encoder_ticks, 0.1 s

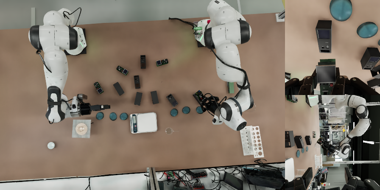R joints 44 28 -48 -126 100 72 126, 509 -242 285, -3 100 0, 0 0 100, 69. L joints -46 38 47 -101 -41 87 -17, 493 396 145, -53 -32 -79, 56 -83 -4, 35. Camera 584 -39 1525, -11 1 -99, 7 100 0
2549,2366,1502,610,3185,2871,3481,69,1530,2478,2588,898,1582,3040,1852,35

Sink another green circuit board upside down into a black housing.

2549,2366,1502,610,3185,2871,3481,68,1621,2592,2534,1088,1520,2876,1669,0
